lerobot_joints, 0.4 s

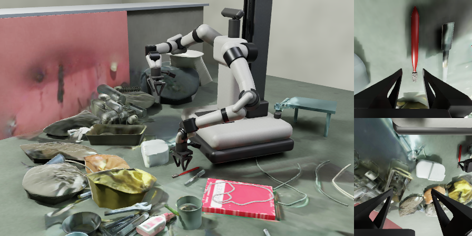R joints -32 65 -30 -126 -22 -51 -91, 359 -162 322, 0 3 -100, 0 100 3, 89. L joints -6 50 -30 -102 -70 -43 -62, 349 211 44, 0 0 -100, -31 95 0, 45. Camera 911 1700 876, -32 -88 -34, -94 34 0
{"right_j1.pos": -31.9, "right_j2.pos": 65.3, "right_j3.pos": -29.7, "right_j4.pos": -126.1, "right_j5.pos": -21.6, "right_j6.pos": -51.3, "right_j7.pos": -90.5, "right_grip.pos": 99, "left_j1.pos": -6.2, "left_j2.pos": 49.6, "left_j3.pos": -29.9, "left_j4.pos": -101.9, "left_j5.pos": -70.3, "left_j6.pos": -43.5, "left_j7.pos": -62.5, "left_grip.pos": 50}

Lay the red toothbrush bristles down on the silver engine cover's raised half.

{"right_j1.pos": -31.9, "right_j2.pos": 65.3, "right_j3.pos": -29.7, "right_j4.pos": -126.1, "right_j5.pos": -21.6, "right_j6.pos": -51.3, "right_j7.pos": -90.5, "right_grip.pos": 99, "left_j1.pos": -6.2, "left_j2.pos": 47.7, "left_j3.pos": -29.7, "left_j4.pos": -99.2, "left_j5.pos": -72.7, "left_j6.pos": -44.7, "left_j7.pos": -60.8, "left_grip.pos": 50}
